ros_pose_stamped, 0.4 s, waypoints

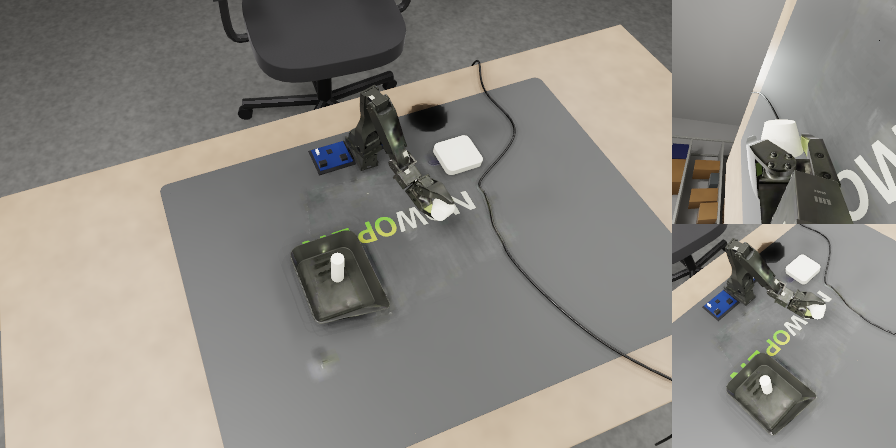R 170 53 65, 91 27 -32, -20 -39 -90, 34. Camera 546 -269 763, -50 19 -85, 36 93 0
pose: {position: {x: 0.1697, y: 0.0529, z: 0.0649}, orientation: {x: -0.721, y: 0.374, z: -0.421, w: 0.404}}
gripper: {position: 0.0342}

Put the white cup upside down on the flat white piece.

pose: {position: {x: 0.1337, y: 0.1181, z: 0.0605}, orientation: {x: -0.811, y: 0.032, z: -0.446, w: 0.377}}
gripper: {position: 0.0000}
